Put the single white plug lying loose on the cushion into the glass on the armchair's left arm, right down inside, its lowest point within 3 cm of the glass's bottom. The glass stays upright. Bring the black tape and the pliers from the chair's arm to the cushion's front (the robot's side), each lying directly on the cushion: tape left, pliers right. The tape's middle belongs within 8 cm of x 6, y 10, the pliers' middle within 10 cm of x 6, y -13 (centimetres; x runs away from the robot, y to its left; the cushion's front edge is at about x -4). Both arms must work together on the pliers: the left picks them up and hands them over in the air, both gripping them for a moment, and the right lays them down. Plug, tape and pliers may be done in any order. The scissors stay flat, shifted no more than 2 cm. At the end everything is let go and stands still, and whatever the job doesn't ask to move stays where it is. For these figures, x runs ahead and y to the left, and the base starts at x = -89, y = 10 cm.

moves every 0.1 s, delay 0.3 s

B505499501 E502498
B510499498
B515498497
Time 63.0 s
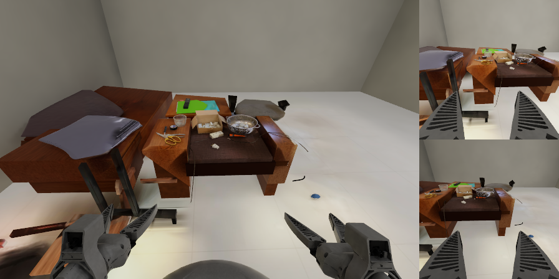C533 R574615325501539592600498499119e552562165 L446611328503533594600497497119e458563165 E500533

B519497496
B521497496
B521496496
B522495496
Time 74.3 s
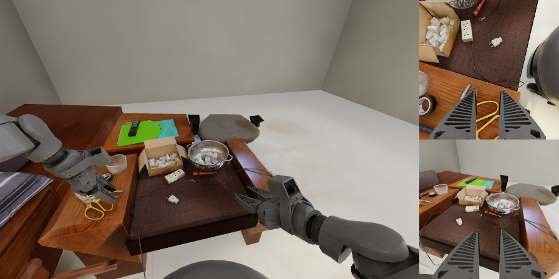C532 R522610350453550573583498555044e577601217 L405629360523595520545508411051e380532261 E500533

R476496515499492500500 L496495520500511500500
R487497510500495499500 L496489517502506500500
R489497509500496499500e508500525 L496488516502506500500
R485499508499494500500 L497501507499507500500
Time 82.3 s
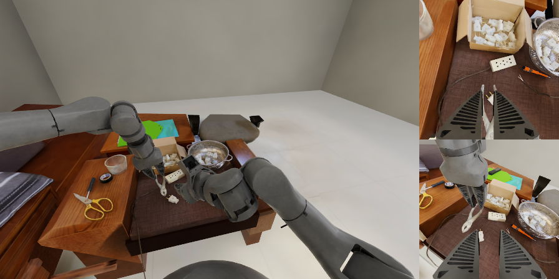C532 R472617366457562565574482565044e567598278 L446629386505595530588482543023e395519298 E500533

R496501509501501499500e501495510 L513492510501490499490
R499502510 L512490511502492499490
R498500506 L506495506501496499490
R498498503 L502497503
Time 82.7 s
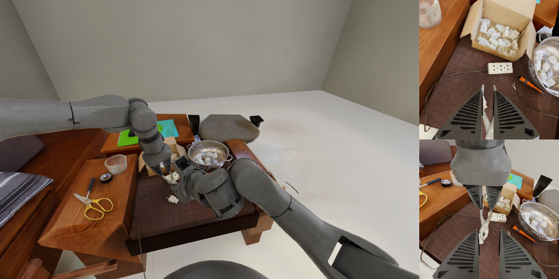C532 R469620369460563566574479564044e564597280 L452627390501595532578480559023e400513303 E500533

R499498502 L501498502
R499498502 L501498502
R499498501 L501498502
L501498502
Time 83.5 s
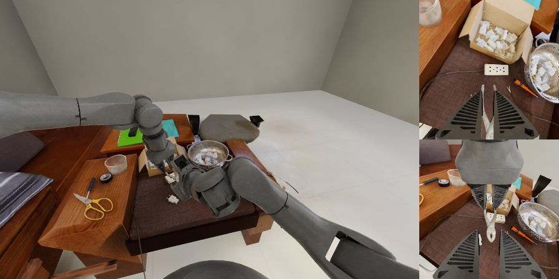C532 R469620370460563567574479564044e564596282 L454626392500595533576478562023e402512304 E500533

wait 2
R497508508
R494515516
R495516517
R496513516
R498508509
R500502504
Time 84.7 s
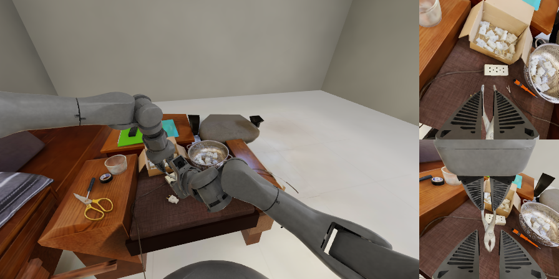C532 R466625377460563567574479563044e565594285 L454626392500595533576478562023e402512304 E500533

hold
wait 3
R500500500499500500460
R500500500499500500460
R500499500500500500477
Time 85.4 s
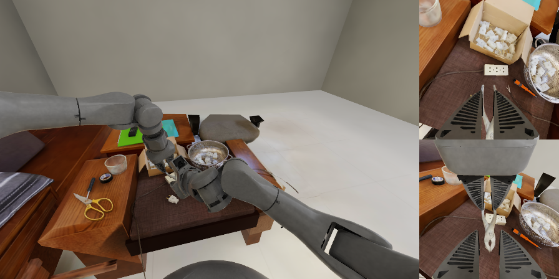C532 R466626377460563567574479564044e565594285 L454626392500595533576478562023e402512304 E500533

R501499500500500499490
R500500500500500499490
R500500501500500500490
hold
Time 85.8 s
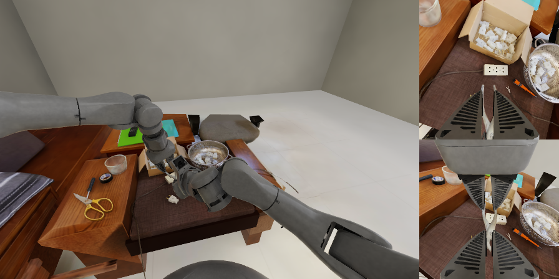C532 R466626377460563566574480564012e565594285 L454625392501595533576478562023e402512304 E500533

hold
hold
hold
L500500500500500500540
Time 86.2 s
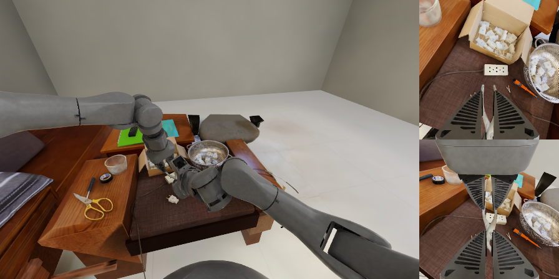C532 R466626377460563566574479564012e565594285 L454625392501595533576478562023e402512304 E500533

L500500500500500500540
L500500500500500500540
L500500500500500500518
L500500500500500500509
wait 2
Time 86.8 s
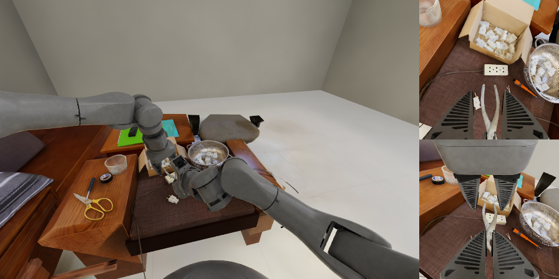C532 R466626377460563566574479564012e565594285 L454625392500595533576478562070e402512304 E500533

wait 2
L498490497501504501500
L497480494501509502500
R504502496499499500490 L483480494502513503500
R508504492 L471483497503516503500
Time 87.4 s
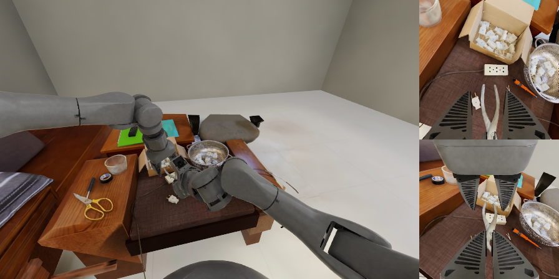C532 R466626377460563566574479564012e566594285 L454623391501594533578479559071e400510302 E500533

R511506490498498501490 L462490498503517502500
R511509487497498501490 L456495499502516502500
R516510491498498501490 L452497498502516503500e487494480
R517512492497497501490 L452497498502516503500e489494482
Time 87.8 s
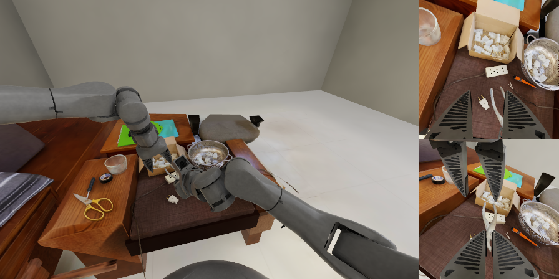C532 R468626375459564565573481565012e569594284 L444618390505593536589480540071e395507296 E500533

R523513496497497501490 L453492501503516502500
R523513496497497502490 L452495499502516502500
R525514498497498501490 L456497497501515502500
R525514498497498501490 L462498497501513502500
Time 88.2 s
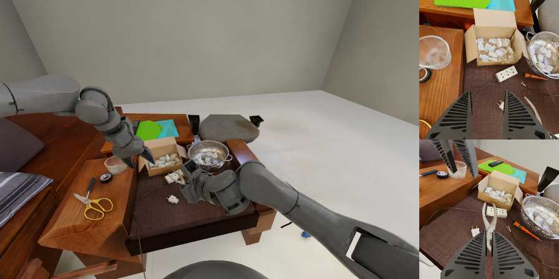C532 R475631372454565560570485570012e580593282 L423616389510592538598484513071e389506288 E500533

R525514499498498501490e532489495 L468498497501511502500
R525514500498498501490e531489494 L471499497501510501500
R525513501497497501490 L473499498501509501500
R524512502497497501490 L475499498501508501500
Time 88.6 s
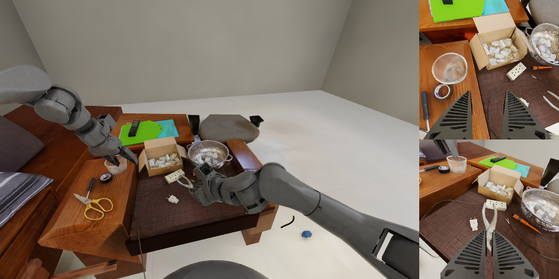C532 R483635371451566557568489572012e590590280 L409615389514591538599487495071e388506285 E500533

R526511504498498501490 L476498499501509501500
R525511503498498501490 L475498499501509501500
R524513501498498501490 L474498499501509501500
R523513500498498501490 L473497501502509501500
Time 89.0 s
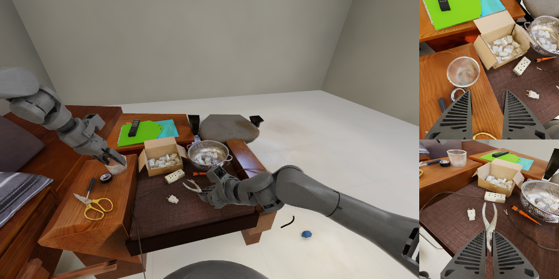C532 R493640372446567551564494576012e602585277 L397615388517591537597490479071e387506283 E500533

R520513498497498500490 L470498502502511501500
R518513498497499500490 L468499502503513502500
R516511499498499501490e507498493 L473509502503515502500
R515510500498498501490 L478519502503517502500
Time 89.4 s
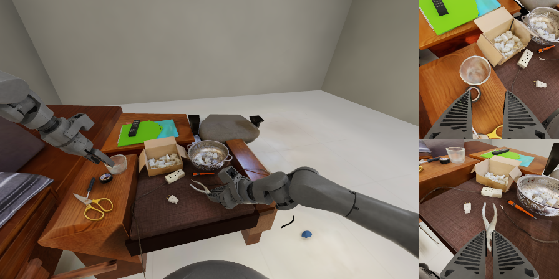C532 R501644372444568548562496578012e608582275 L386615388521591536594492466071e387506284 E500533

R512509498 L487529500502516503500
R509507499 L495532499502513503500
R507506498499499500490 L499527497501509502500
R507507497 L499521496500506501500
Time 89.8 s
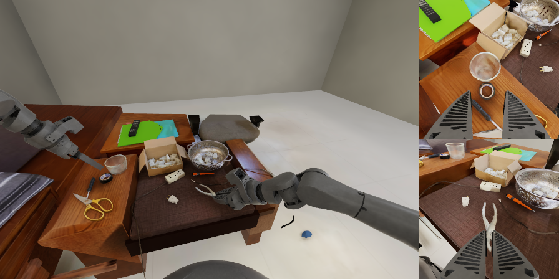C532 R506647373442568545561499580012e611581273 L377620389525590535584498446071e389509287 E500533

R504505498 L500511498499503500500
R501503498 L500506498
R500503497 L501502499
R500503497 L501501499
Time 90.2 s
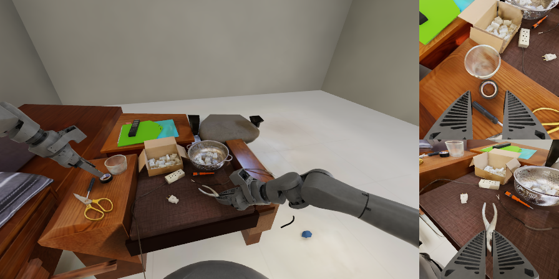C532 R509648373442568544560499580012e612580272 L376628389527590534579500439071e390513291 E500533

R499503497 L501501499
R499502498 L501501499
hold
hold
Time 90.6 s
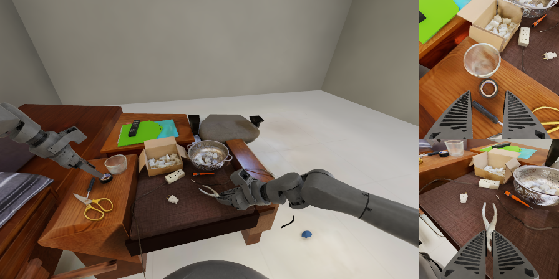C532 R509648372442568544560499580012e612580272 L377628388527590534579500438071e391514292 E500533

R500510499 L503512503
R500520499499500501490 L506524506
R498520499 L505526507
R498516500 L505521506
R498512500 L504516505
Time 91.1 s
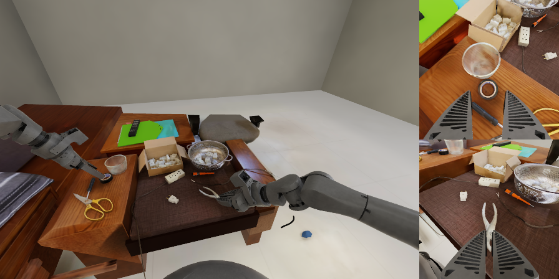C532 R509653372442568544560500580011e612581272 L378632389527590533579499439071e392516294 E500533

R499510500 L504512505
R499505500 L502506504
R498501500 L501502502
L500500502
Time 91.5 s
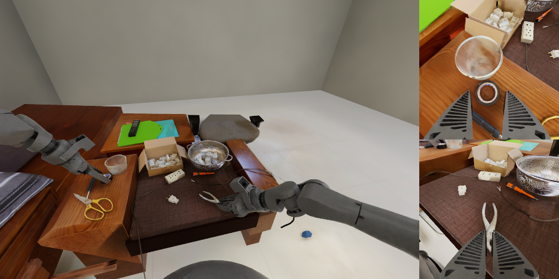C532 R509658372442568544560500580011e610582271 L379639391527590533579499438071e395520298 E500533

L500499502
L500499502
L500499502
hold
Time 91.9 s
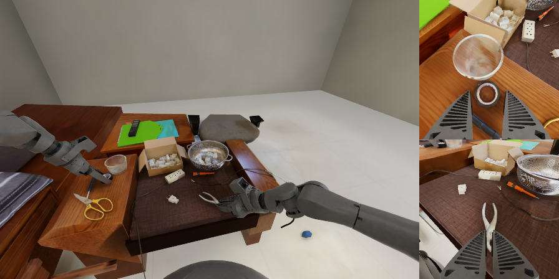C532 R509659372441568544560501580011e610583271 L380640391527590533579499438071e395521299 E500533

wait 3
R500500500500500500526 L500500500500501500470
R500500500500500500526 L500500500500501500470
R500500500500500500520 L501500500500500500488
L500500500500500500491
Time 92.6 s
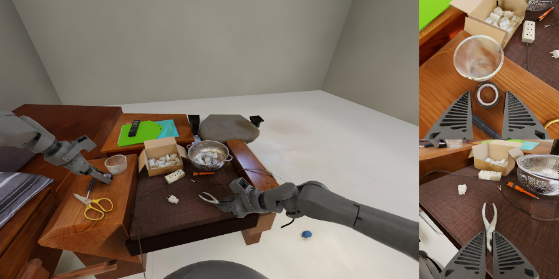C532 R508659372441568544560501580016e610583271 L379639392527590533579499438054e395521299 E500533

L500500499500500500491
L500500499500500500491
hold
hold
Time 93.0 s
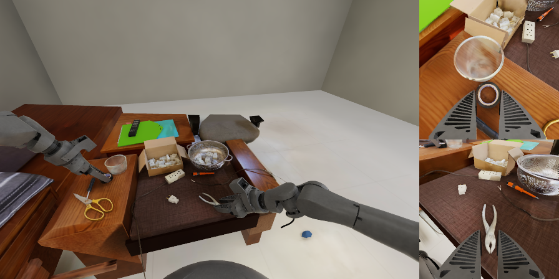C532 R508659372441568544560501580035e610583271 L380639392527590534578499438051e395521299 E500533

hold
R504487498 L499490498500499500490
R507474496 L499479497500498500490
R519459499 L505471494500496500490
R528450501 L512470491501495500490
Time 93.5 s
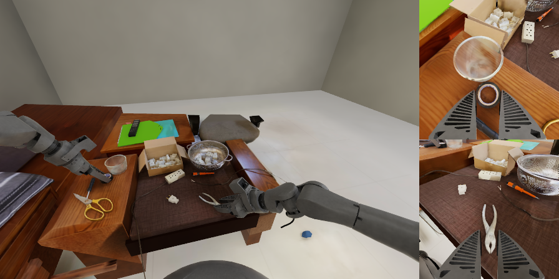C532 R508657371441568543560501580035e611581271 L380638391527590533579499438051e394519296 E500533

R541447508 L525479487501495500490
R549449512 L534489483501495500490
R547455515e518473496 L544497478500494499490
R541462513e512480496 L548500475500494499490
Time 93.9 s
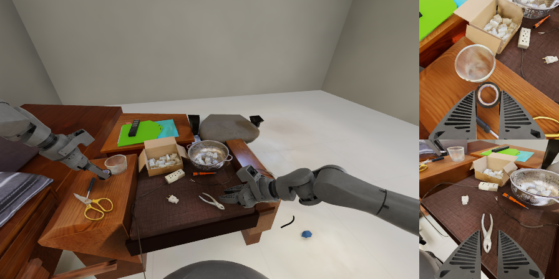C532 R519634372440567543560502580035e620571270 L387629387524590536583500444051e387512285 E500533

R528481503 L549502475500495499490
R521488502 L549501476500495499490
R512493502 L546503477500495500490
R506497502 L544505478500496500490
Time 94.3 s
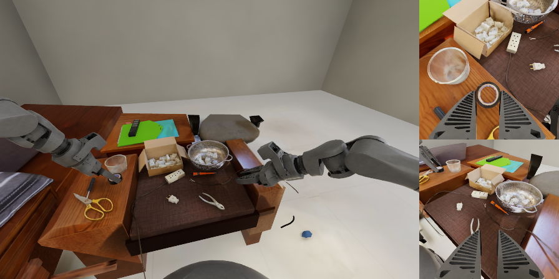C532 R532621377441568544560500580035e625563269 L403629379521590538587500451051e382511275 E500533

R503499500e497506499 L543513479500496500490
R502499500e496508499 L542522478499495500490
R500507495 L539539479499494499490
R501505497 L536550482500494499490e504522518
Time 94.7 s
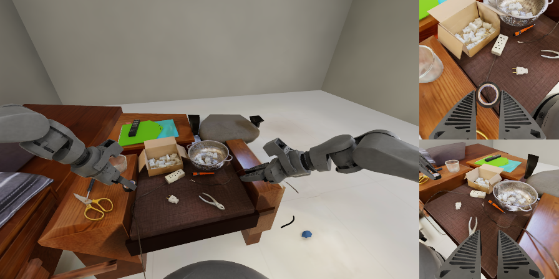C532 R535618378441568544560499580035e626562269 L423633369517590539591500459051e381514273 E500533

L529549484500495499490e505523519
L524550479498496499490
L516533488498497499490
Re495509500 L511522494
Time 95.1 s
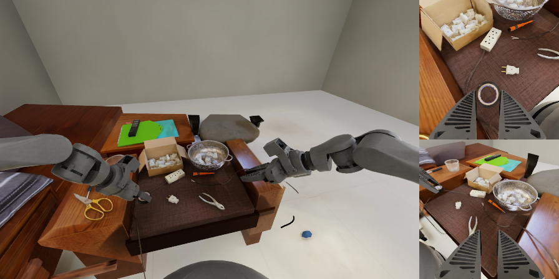C532 R535619377441568544560500580035e625563269 L435650364514590542594501466051e382519277 E500533

Re495510500 L504516498
R498505496 L501514498
L500508500
R501498501 L500504499
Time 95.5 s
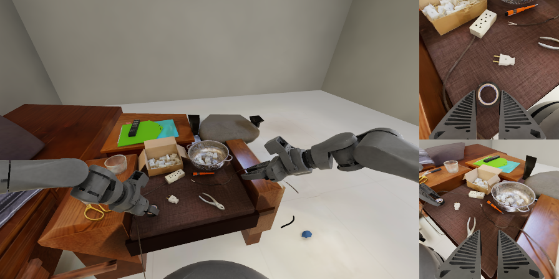C532 R535619377441568543560501580035e625564269 L439658361515590540595499468051e384523282 E500533

R501498501
R500499501
hold
hold
